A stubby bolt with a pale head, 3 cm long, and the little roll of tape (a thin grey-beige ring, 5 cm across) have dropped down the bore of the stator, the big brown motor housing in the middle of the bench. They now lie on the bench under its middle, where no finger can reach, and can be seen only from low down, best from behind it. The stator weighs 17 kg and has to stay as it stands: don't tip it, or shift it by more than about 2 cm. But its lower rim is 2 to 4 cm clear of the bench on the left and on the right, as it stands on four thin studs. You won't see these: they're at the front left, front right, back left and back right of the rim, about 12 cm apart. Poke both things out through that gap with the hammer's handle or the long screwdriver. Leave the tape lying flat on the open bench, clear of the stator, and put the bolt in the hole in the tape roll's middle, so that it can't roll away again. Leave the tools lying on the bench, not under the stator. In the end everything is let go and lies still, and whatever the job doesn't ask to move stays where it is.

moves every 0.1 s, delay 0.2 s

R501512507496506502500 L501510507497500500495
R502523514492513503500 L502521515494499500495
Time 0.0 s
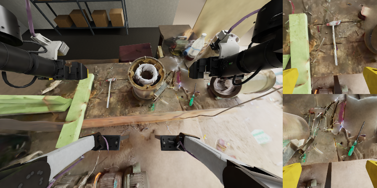C564 R561570308500588548600501498094 L425566309501589546600498501095

R504534520488518504500 L502531522491499500493
R504538523487521505500 L502536525490499499495
R505537522487523505500 L501534526491498500493
R505535521488524504500 L502532525492498500495
R504534521488524504500 L503531525492498500493
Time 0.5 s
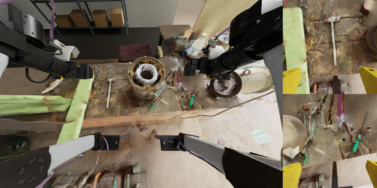C564 R562580313501593536598505482094 L426575315502593537600497501085

R504534521488524504500 L502533524491498500495
R503532521488524504500 L502533524491498500493
R502528522489524504500 L502532524491498501495
R500525520490523505500 L503530525492498501493
R498525517489522506500 L502528526492498501495
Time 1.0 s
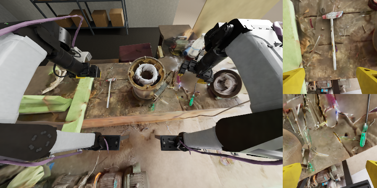C564 R563597323502599514587505452094 L427590325502597522600497502072

R495525513488522508500 L502527526493498500493
R492525512488522509500 L502527525492498500495
R490525509488522511500 L503528524492498500493
R488524508487522512500 L504529523491498501495
R486522507488522514500 L504530521490498501493
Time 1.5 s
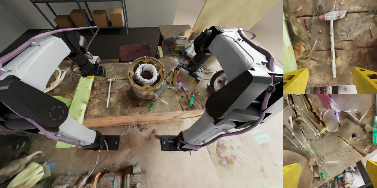C564 R562609331497600502571504430094 L428603336502599511600497504061

R484521506488521515500 L504530520489498500495
R482520503488521516500 L503530518489498500493
R481519503488521517500 L503531516487499500495
R480518503488521517500 L504531513486499500492
R480516503488520517500 L505529511487499500495
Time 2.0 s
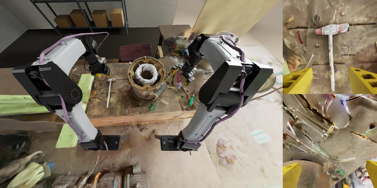C564 R558618336481598494554505416094 L429614347502600503600498506051

R484510501490516513500 L504522502488499500500
R484509501491515513500 L503511494490499500500
R485508502492514512500 L502503490492499501500
R486510503492513512500 L502500489494499501500
R489509501493510509500 L501501490495500501500
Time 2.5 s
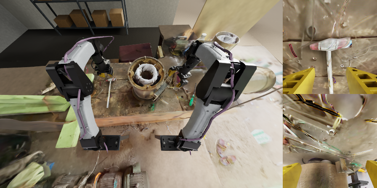C564 R552624338464593490534503406094 L430623354502600495600498506045

R490507501494509509500 L502502490495500500500
R491505500495508508500 L501502490495500500500
R491507499494508508500 L501502491495500500500
R491510497493507508500 L501502494496500500500
R491512496492507508500 L501502496
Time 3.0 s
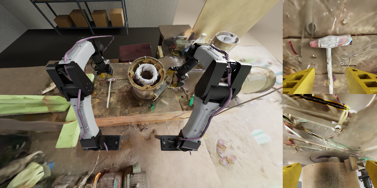C564 R549626341455589492523503403094 L430623352502600492600499507045

R491512496492507508500 L500502499
R493509495493506506500
R494506494494504505500 L500500502
R496504493494502504500 L500500502
R497503493494501503500 L500500502
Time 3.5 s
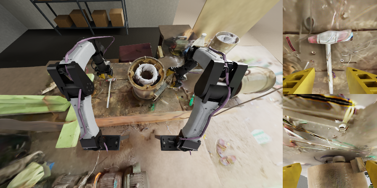C564 R547629342449586493516502401094 L430623351502599489600499507045

R497504492494501503500
R497503493495501503500
R497501493495501503500
R498500494496501502500
R498500495497500501500
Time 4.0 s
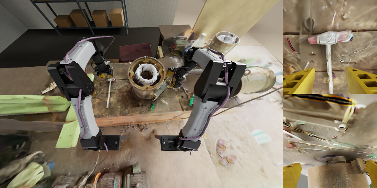C564 R547630342448585492515500401094 L430623351502599489600499507045

R499500497
hold
hold
hold
hold
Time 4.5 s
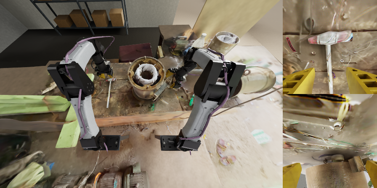C564 R546630340446584490514497401094 L430623351502599489600499507045

R498508501 L499513495495499500494
R497515501 L498525491491499500494
R498516501 L498525490491499500500
R498520502 L498525489490499499500
R497521504 L498521489491499499500
R497518504 L498517489492499499500
R496518505 L499515491493499500500
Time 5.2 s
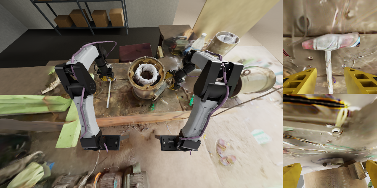C564 R546634340446584489514496401094 L430631350502598482600499507040

R495517505 L499511493494499500500
R494516504 L499509495495499500500
R494515504 L498507495495500500500
R495510504 L498506494495500500500
R496506504 L498506494495500499500
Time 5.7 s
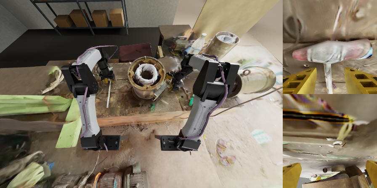C564 R546639340446584489513496401094 L430638349502597476600499508040

R497504503 L498507494495500499500
R497504502 L498508494495500499500
R497503502 L499505493496500499500
R497503502 L499502493496500500500
R498502501 L499499493
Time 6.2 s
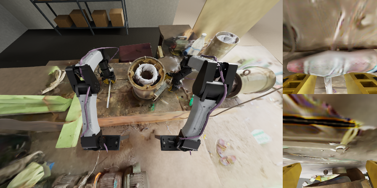C564 R545641340446584490513497401094 L430641350503596474600500508040

L499499493
L498499493
L498499494
L499500494
L499500496
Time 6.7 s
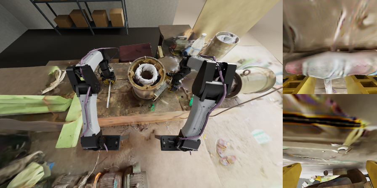C564 R545642341447584490514498401094 L430641349503596473600500508040

L499500497
hold
hold
hold
hold
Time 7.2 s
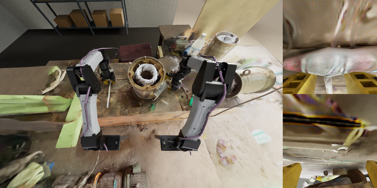C564 R545642341447584490514498401094 L430641348502596471600500508040

L499500500500500499460
L499500500500500499460
L500500500500500499484
L501500500501500499490
L501500500500500499490
L501501500500500499490
